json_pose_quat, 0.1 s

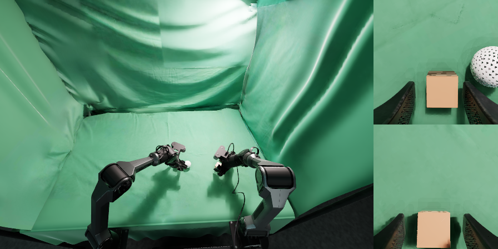R 320 -233 26, 28 40 -87, 79 -61 -2, 58. L 339 0 27, 28 -15 -95, -47 -88 -1, 50. Camera -109 -34 896, 65 -3 -76, -6 -100 -1
{"right": {"position": [0.320, -0.233, 0.026], "rotation": [0.121, -0.869, -0.425, -0.223], "gripper": 0.058}, "left": {"position": [0.339, 0.000, 0.027], "rotation": [0.036, 0.957, -0.242, 0.157], "gripper": 0.050}}

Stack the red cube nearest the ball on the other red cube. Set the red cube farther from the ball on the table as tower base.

{"right": {"gripper": 0.053}, "left": {"gripper": 0.045}}
